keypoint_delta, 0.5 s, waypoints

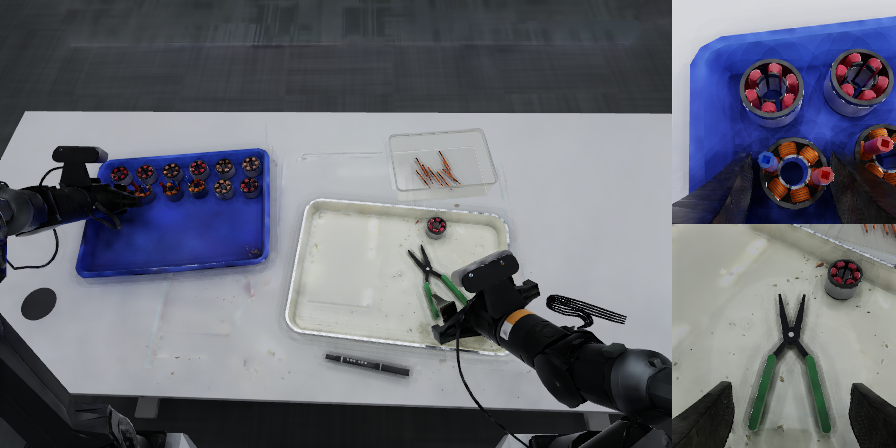R 168 642 236, -30 70 64, 90 0 43, 67. L -444 697 461, 4 79 61, 100 0 -7, 43. Camera 718, -3 87 49, 100 3 0

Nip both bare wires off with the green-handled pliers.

R500500500496500498504500502 L512452482471509496480506479
